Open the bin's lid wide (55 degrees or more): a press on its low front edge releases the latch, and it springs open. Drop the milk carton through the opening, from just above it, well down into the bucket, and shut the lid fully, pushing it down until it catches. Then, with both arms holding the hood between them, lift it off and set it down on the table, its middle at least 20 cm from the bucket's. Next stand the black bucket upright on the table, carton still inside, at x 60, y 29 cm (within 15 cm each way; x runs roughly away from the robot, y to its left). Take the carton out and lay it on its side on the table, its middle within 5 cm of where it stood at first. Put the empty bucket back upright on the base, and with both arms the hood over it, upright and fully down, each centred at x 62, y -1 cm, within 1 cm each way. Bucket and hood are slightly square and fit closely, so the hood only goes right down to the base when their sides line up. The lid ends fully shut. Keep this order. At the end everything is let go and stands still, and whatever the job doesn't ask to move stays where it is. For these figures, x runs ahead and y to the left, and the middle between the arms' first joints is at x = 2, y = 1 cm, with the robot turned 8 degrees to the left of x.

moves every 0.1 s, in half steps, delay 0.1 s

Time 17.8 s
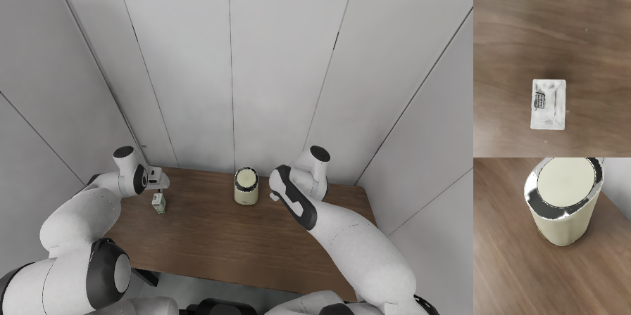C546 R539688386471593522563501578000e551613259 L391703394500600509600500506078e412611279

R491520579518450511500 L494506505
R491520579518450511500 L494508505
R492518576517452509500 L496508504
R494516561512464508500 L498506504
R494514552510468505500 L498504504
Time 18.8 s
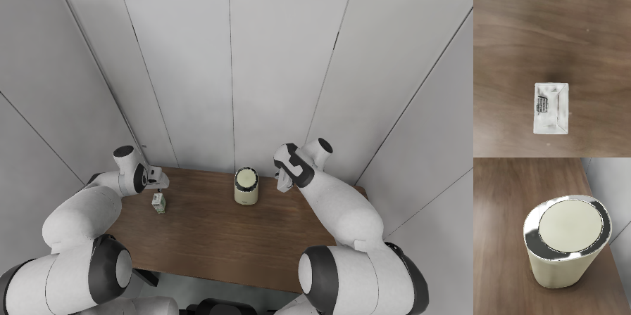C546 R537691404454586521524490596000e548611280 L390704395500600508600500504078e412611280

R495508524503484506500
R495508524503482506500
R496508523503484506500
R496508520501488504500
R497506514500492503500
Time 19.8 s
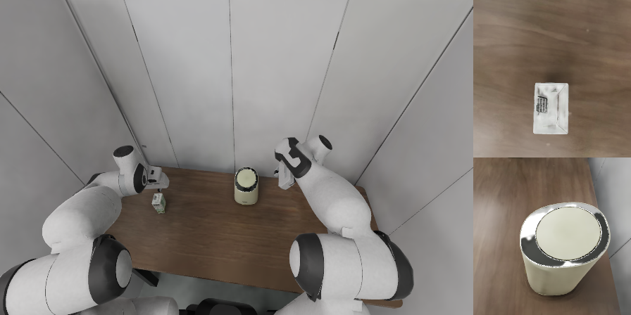C546 R537692408449584518515488598000e546612286 L390704395500600508600500504078e412611280

R498504504
hold
hold
hold
hold
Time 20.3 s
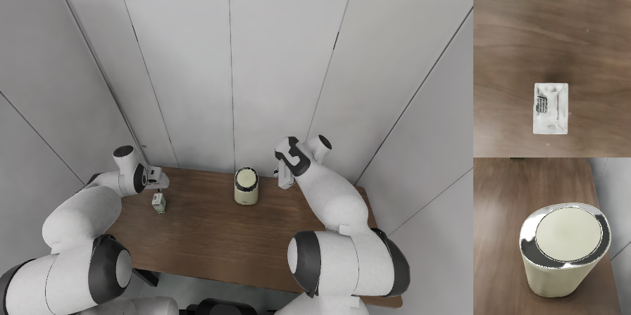C546 R536693409449584517514488598000e545612287 L390704395500600508600500504078e412611281

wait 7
R482506501 L500522500503500500500
R460514504 L500544503506500500500
R435526509500498500500 L500572508508502500500
R416540513500496497500 L498594513511502500500
R417548517 L497600517510502502500
R416552518 L495604521510502502500
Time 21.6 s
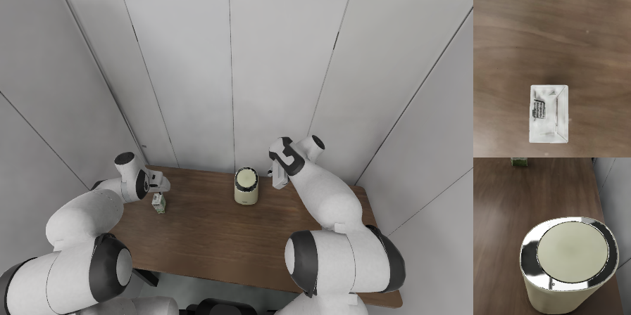C546 R526695410447583516511488599000e543613289 L391713395500599515600499504078e412611283

R417554520502500496500 L496602523510502502500
R419550518 L496598525510502502500
R420552517500500497500 L498588524510502502500
R421556518500498497500 L499580523510502502500
R431552520 L502566520510502502500
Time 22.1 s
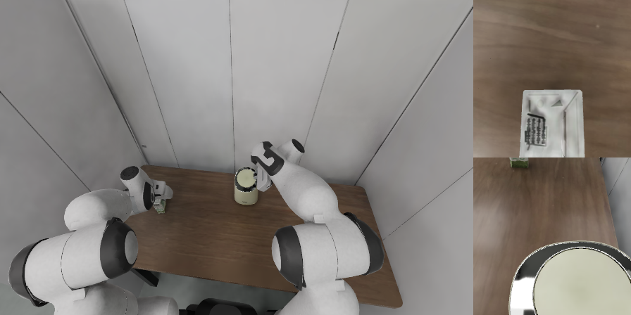C546 R510703412447583514510489599000e537614295 L389728397500598522600499503078e411613292

R453560520 L505546517
R474562519 L509530513
R490562515 L511516512
R498546513 L511510512
R500538508 L510510510
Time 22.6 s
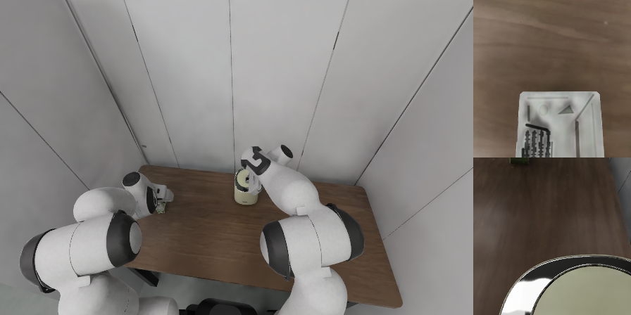C546 R504713413447584513509490599000e532616300 L389733398500597524600500503078e411614297

R501532507 L510510510
R500528506 L510510510
R501528504 L507510507
R501530501 L503510506
R501530501 L500506506
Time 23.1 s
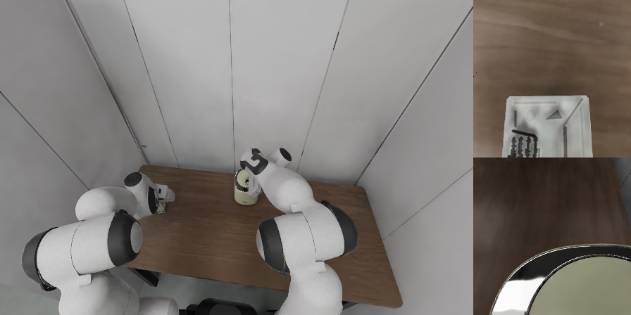C546 R504717414447584514509489599000e530617303 L390734398500597525600500502078e411614298

R503532500 L497502506
R504530499 L497498506
R504524499 L498496504
R506524497 L498496504
R506524497
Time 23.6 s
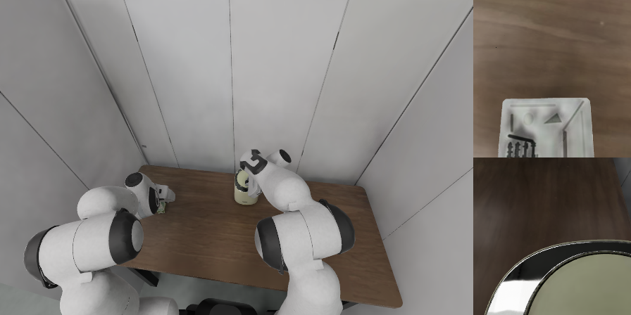C546 R503718414446583514509489599000e530618304 L390734399499597525600500502078e411615299

R506524497
R506524497
R506522497
R504522496
R504522496
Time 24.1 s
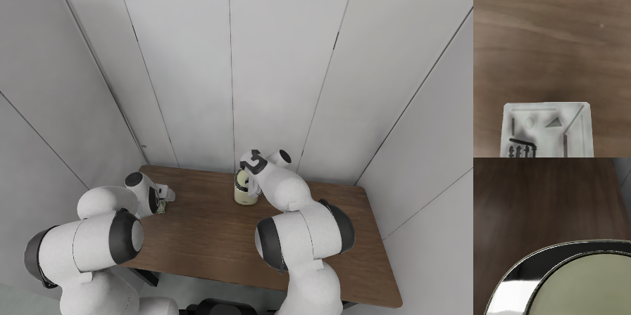C546 R503718414446583514509489599000e530618304 L390734399499597525600500502078e411615299

R504522496
R504522496
R504522496
R504522496
R504522496
R504500496500502494506 L499498499499498499495
R504480493 L499498499500498500495
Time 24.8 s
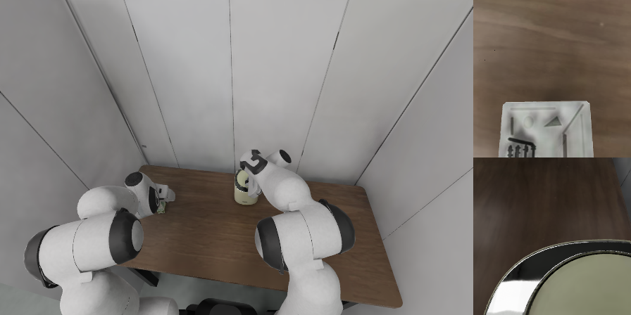C546 R503718414446583514509489599000e530618303 L390734399500597524600500502073e411615299

R505450490 L499498499500500500493
R502420487 L499498499500500500493
R502406487 L499500499500500500495
R502392485 L499500499500500500493
R505388482 L500500500500500500493
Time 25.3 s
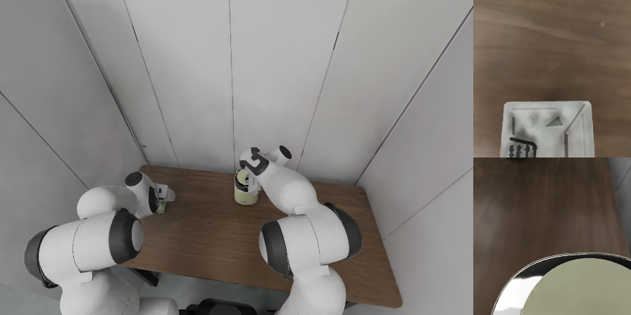C546 R503709414448584516509487599000e533616299 L390734399500597524600500502057e411615299

R508394482 L500500500500500500493
R531408493 L501500499500500500493
R556422505 L501500499500500500493
R570438511 L501500499500500500493
R584454520496502496500 L501482499500500500495
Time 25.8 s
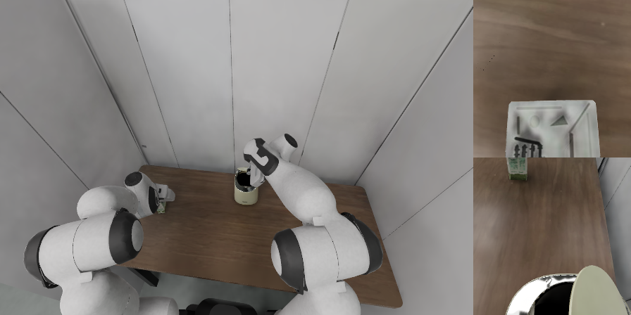C546 R508693414446583516509486599000e538613293 L390734399500597524600500502041e411615298

R590464526496502496500 L503464500500500500495
R588474527496500496500 L504450499500500500493
R591480533497498494500 L513426496503500500495
R591486539496498493500 L521406494504500502495
R588488541496498493500 L530396491506500503506
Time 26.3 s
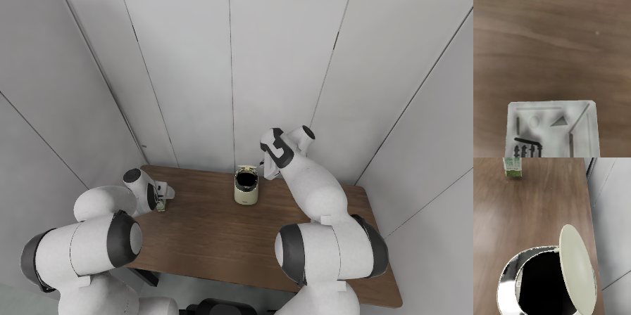C546 R523687419446582517510487599000e540614295 L391727401501597524600499502039e411614295

R586488543496498493500 L550400492506500503500
R585486544496498493500 L565412491506500503500
R583486543497498494500 L578424493506500503500
R560490532 L560450491
R548490529 L564462492504500504500
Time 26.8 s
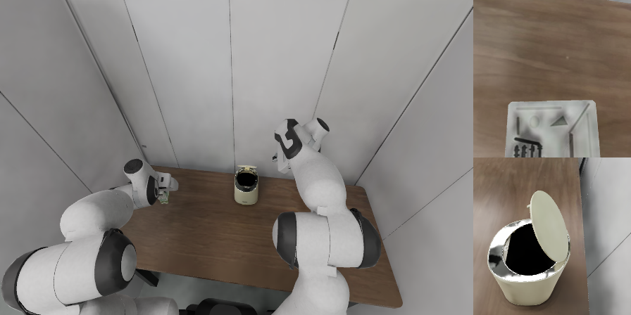C546 R539685425448584516510487599000e540616301 L401712401502596528600498501039e413611284

R539492524 L568468494504500504500
R539490524 L582468494504502504500
R532492520 L567474493504502504500
R524494514 L570470493504502504500
R514496509 L571468494505500506500
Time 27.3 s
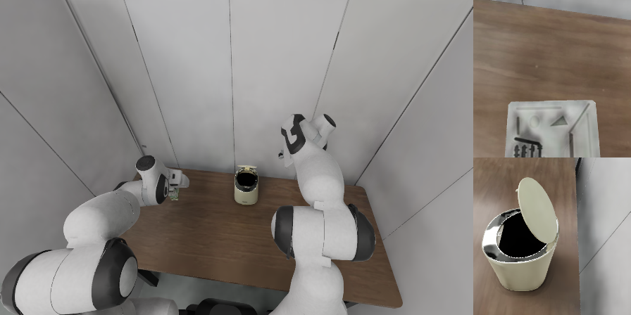C546 R544683428448584516509487599000e540618305 L414708402503595530600497499039e415611281

R507496504 L581464496507500504500
R506496503 L564470495507500504500
R506496503 L567468495507500504500
R506498503 L568468497507500504500
R506500503 L581464499507500504500
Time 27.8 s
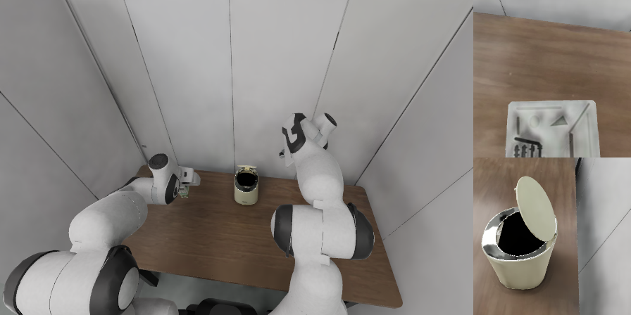C546 R545683428448584515509488599000e540618306 L428704403503594533600497498039e417611279

R504500502 L564470498505500506500
L567468498505500506500
L568466500507500504500
L579464500507500504500
L562470499507500504500
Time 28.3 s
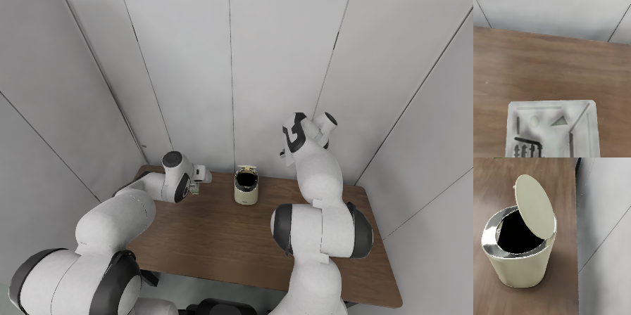C546 R545683429448584515509488599000e540619307 L442699404504593536600497496039e419611279

L567470498507500504500
L569470501507500504500
L579468503507500504500
L564476504505500506500
L568476505505500506500
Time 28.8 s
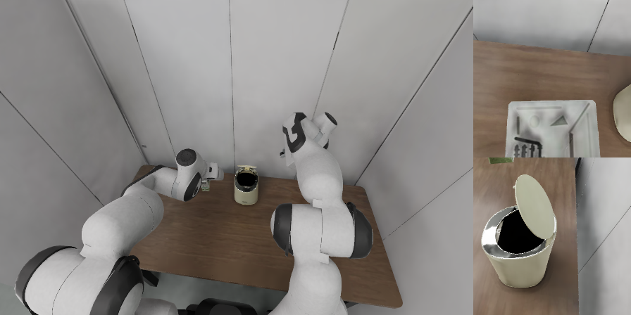C546 R545683429448584515509488599000e540619307 L456694404504592539600498495039e420611278

L572478510507500504500
L583476513507500504500
L567482514506500503500
L572482515
L574480515506500503500
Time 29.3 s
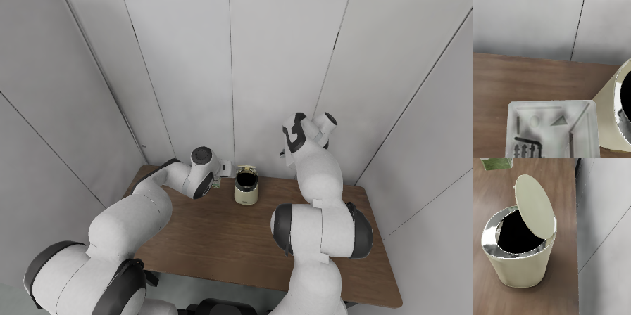C546 R545683429448584515509488599000e540619307 L469689405505591542600498493039e422611280

L584478517508500503500
L569482515507500504500
L575488510511500503500
L579490509515500502500
L592490508520500501500
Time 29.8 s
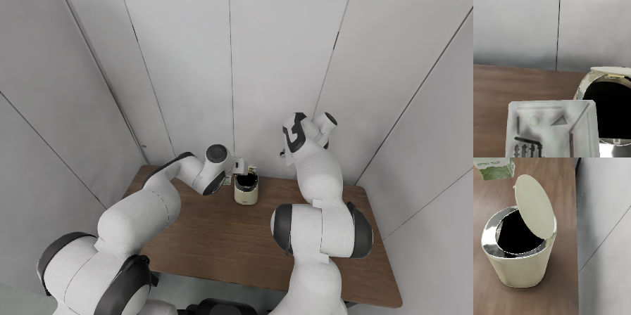C546 R545683429448584515509488599000e540619307 L481686406504589546600499493039e424612283

L576492506517500501500
L581500502523502498500
L581506499530502497500
L584510496534502496500
L575524498528502495500
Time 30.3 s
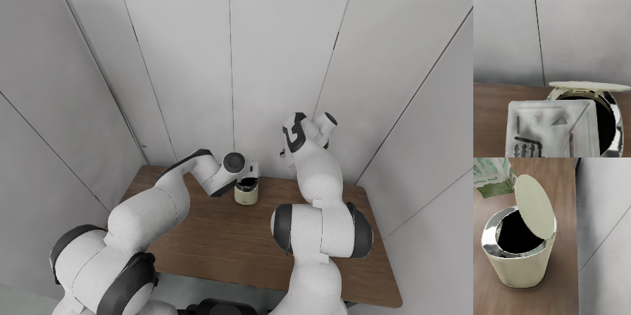C546 R545683429448584515509488599000e540619307 L495685405504581558600501492039e426612287

L561534504523504495500
L545536513519504496500
L533532515514504495500
L526528517510504496500
L522524515507504496500
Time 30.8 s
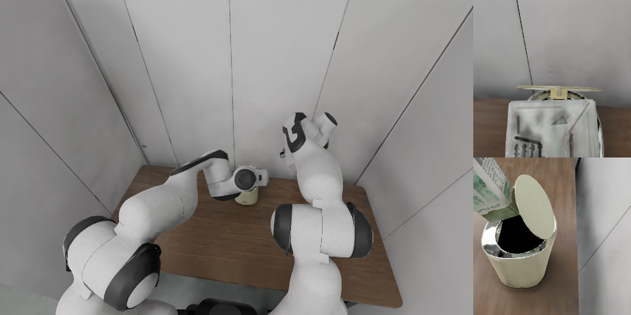C546 R545683429448584515509488599000e540619307 L502691406505575566600501492039e427614292

L518520513506504497500
L517518512506502497500
L514518512507502496500
L514520512507502496500
L512518510506504497500
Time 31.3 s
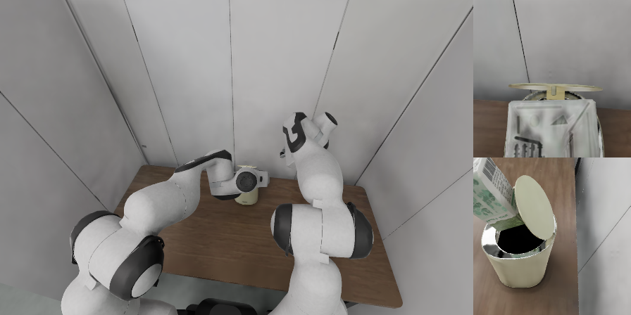C546 R545683429448584515509488599000e540619307 L503694408504574568600501493039e427615296

L512512508506504497500
L513508505506504497500
L513504502504504496500
L513502502504504496500
L511502500503504497500
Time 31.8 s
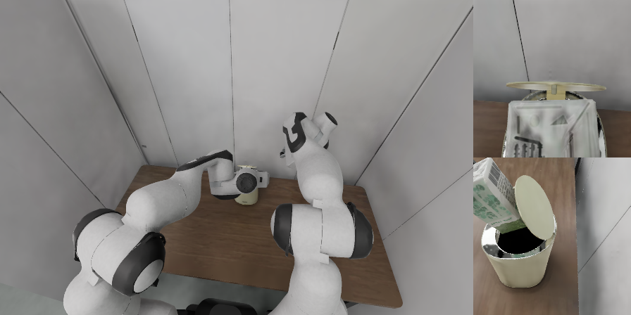C546 R545683429448584515509488599000e540619307 L503695408505573568600501492039e428615297

L510504502
L508504500
L506502500
hold
hold
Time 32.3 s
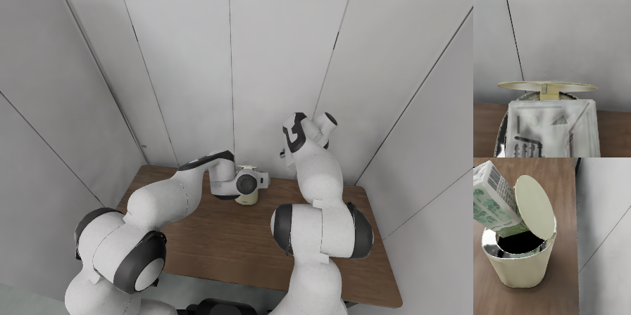C546 R545683429448584515509488599000e540619307 L505696408506572569600500491039e428616299

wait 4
L497514508497500500500
L494530517496500501500
L493544528487500501500
L497554535482500501500
L503556541470502503500
L506554541463502504500
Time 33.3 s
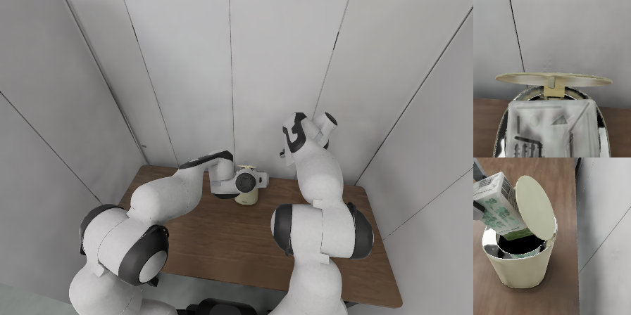C546 R545683428448584515509488599000e540619307 L503702412506576564600499492039e428617303

L504540534469502505500
L506534527470502503500
L506528519470502503500
L507524513470502503500
L505520512472502502500
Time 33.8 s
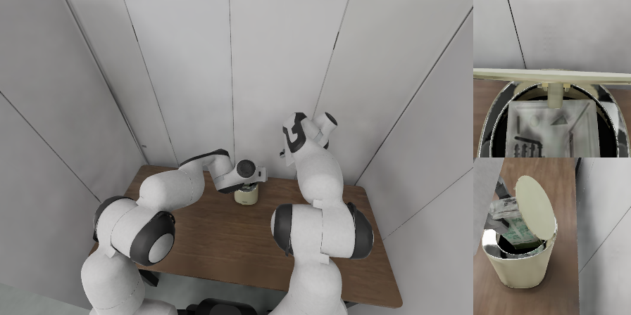C546 R545683428448584515509488599000e540619307 L503709418504586550600500492039e429622312

L505518509474502502500
L505518506477504502500
L506518503479504501500
L506518503479504501500
L506514500482504501500
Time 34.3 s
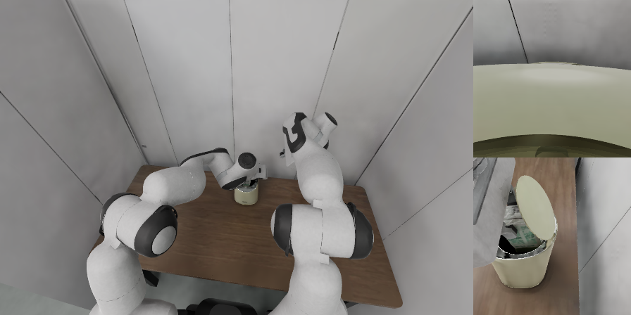C546 R545683428448584515509488599000e540619307 L504713420503591542600501492039e429624317

L504506499486504499500
L504502496487504498500
L504498493490504498500
L503496492490502498500
L502496490492502500500
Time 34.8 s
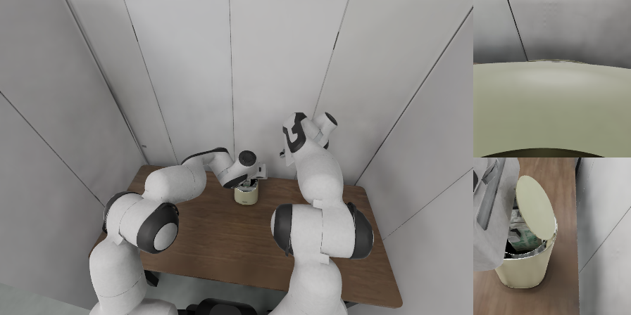C546 R545683428448584515509488599000e540619307 L504714420503592539600500492039e429626319

L502496493492502500500
L500498497
hold
hold
hold
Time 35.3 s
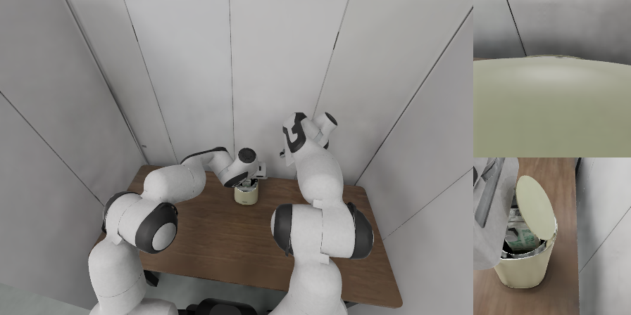C546 R545683428448584515509488599000e540619307 L504713420503593535600500491039e429626319

hold
hold
hold
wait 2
L501500499500500500514
L501500499500500500514
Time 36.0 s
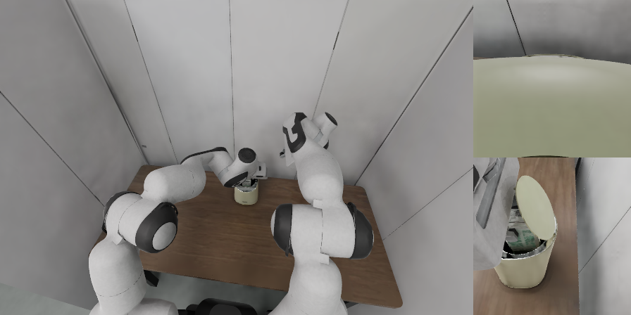C546 R545683428448584515509488599000e540619307 L504713420503594535600500491042e429626319

L500500497500500500511
hold
hold
hold
hold
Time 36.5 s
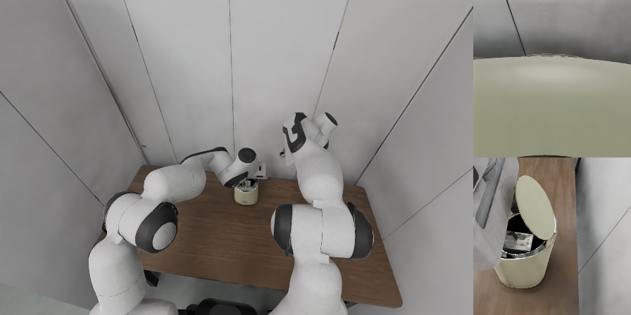C546 R545683428448584515509488599000e540619307 L504713420503594535600500491053e429626319

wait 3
L495482483
L488464467
L476444451500498500500
L458426438499494501500
L446422433498490504500
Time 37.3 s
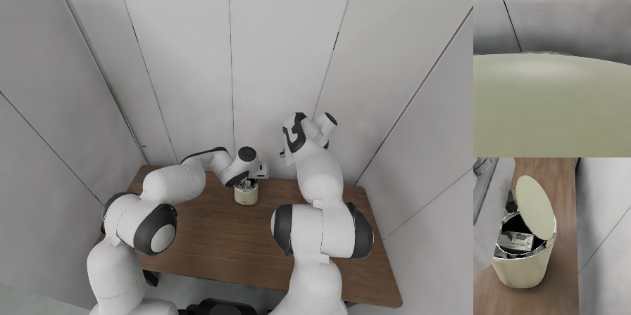C546 R545683428448584515509488599000e540619307 L505709416506594533600497492053e428623315

L427438445493478504500
L415456459489466502500
L407478477483458499500
L407494494482454498500
R477504502 L409502502480450496500
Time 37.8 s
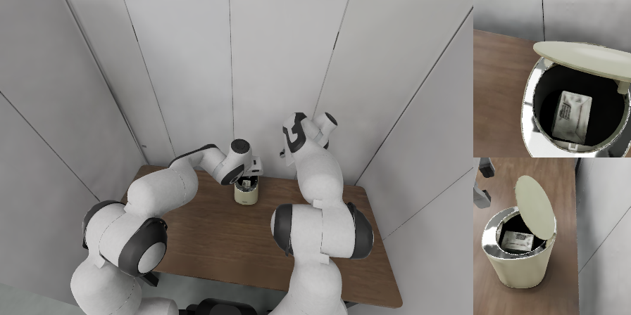C546 R545683428448584515509488599000e539619307 L494700410501597524600497509053e426618306

R455506504 L413504507480446496500
R426508506 L425500507483450497500
R409508505 L435492509486454497500
R408506504 L446490509486458497500
R409504502 L454492510487460495500
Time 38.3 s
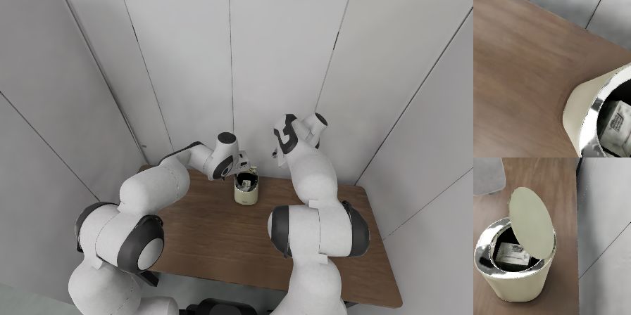C546 R533685430449584515508488599000e537619307 L481701411499599511593497536053e424618306

R411504501 L459494511487460495500
R414502501 L463498513488462492500
R411504501 L470502514486462491500
R411506501 L475506518485462490500
R414508501 L481508521486462488500
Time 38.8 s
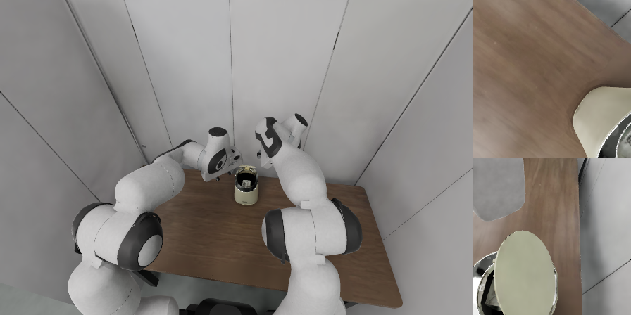C546 R514686431449584515508487599000e534619306 L475701412504600502584496554053e422618307

R430532492 L488512522484460485500
R445554482 L492516524482456481500
R471552483 L494512522486464485500
R488558470 L498514524486464485500
R497560459 L502516523484460482500
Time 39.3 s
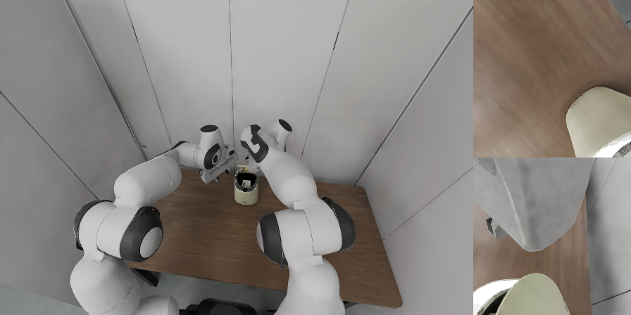C546 R503694429450585514508488599000e531618305 L475703414515599494572493569053e421620311

R502562443 L510518523481456477500
R500562429501500507500 L512520524481454474500
R498560425503500509500 L515522527481454474500
R498560428503500509500 L514524530481452474500
R501560442503500509500 L517524533483452472500
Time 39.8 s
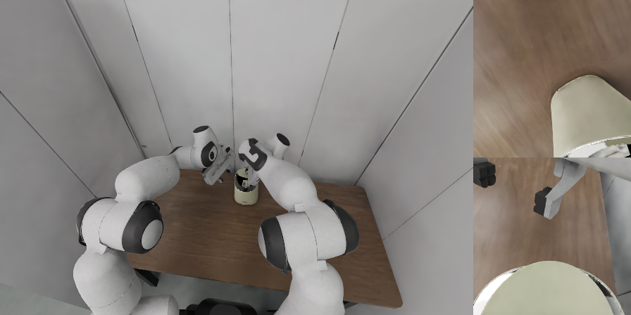C546 R504707419451586514509489599000e532617303 L479706415534593488552492585053e419622315

R502560455501500507500 L519526532483452472500
R501554475501500507500 L519526532483452472500
R500548489501500507500 L517526530481452474500
R500546500503500506500 L517530528481452474500
R501548507 L518536525481452474500
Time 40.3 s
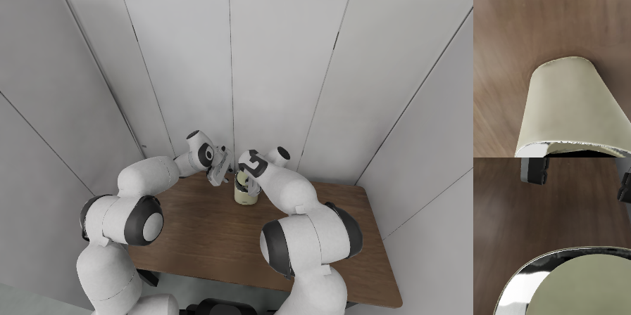C546 R504715412450585514508488599000e532616301 L484709420556582489527495596053e417625320

R501540510 L509556519486462483500
R502532511 L501572510489474491500
R502524511 L496578504493482498500
R502518511 L494570503494486500500
R502516511 L494554503497488500500
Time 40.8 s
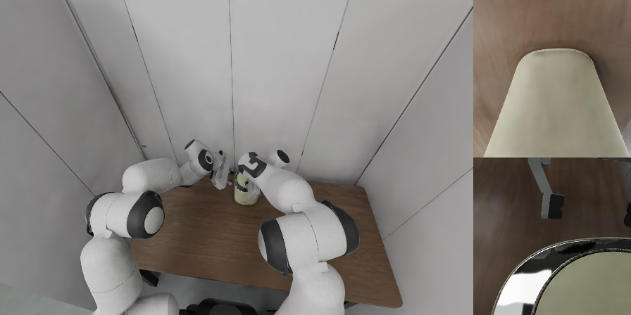C546 R503719412450585515508488599000e531617302 L486720422564576492513500599053e416629325

R502516511 L494542503499492501500
R502516511 L493536501501494501500
R503512509 L491532503503494503500
R503512509 L491530503503496503500
R503514509 L492530500503496503500
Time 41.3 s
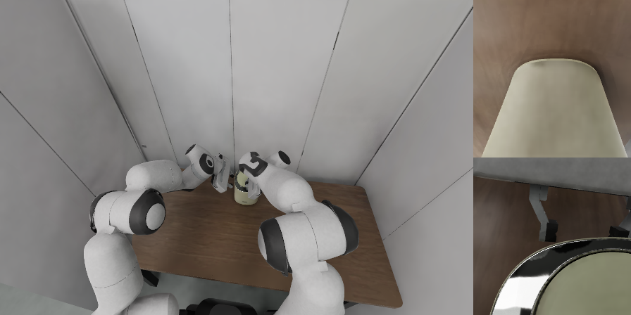C546 R503719413448584516509487599000e531617303 L486725422565575492511502599053e416631328

R503514509 L492532500503496503500
R503514509 L492532500504496504500
R503514509 L492528500504496504500
R503514509 L494522500504496504500
R503514509 L494516500
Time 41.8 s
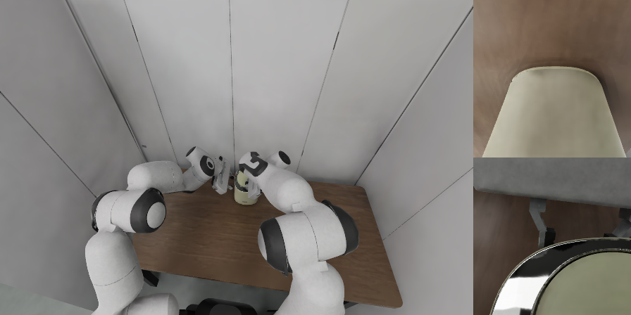C546 R503719413448584516509487599000e531617303 L486728422565575492510502599053e415632329

R503514509 L492512500
R503514509 L492510500
R503514509 L492510500
R503514509 L493510498
R503514509 L494506497
